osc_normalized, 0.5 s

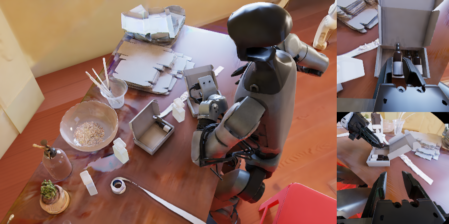R 117 -219 54, 66 65 -38, 70 -71 -1, 33. L 184 -72 47, 47 -52 -71, -70 -71 5, 19. Camera -60 646 1005, 28 -51 -81, -88 -48 0

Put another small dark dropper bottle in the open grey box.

[0.000, 0.000, 0.000, 0.000, 0.000, 0.000, 0.19, -0.020, 0.005, -0.090, -0.002, 0.000, -0.003, 0.69]
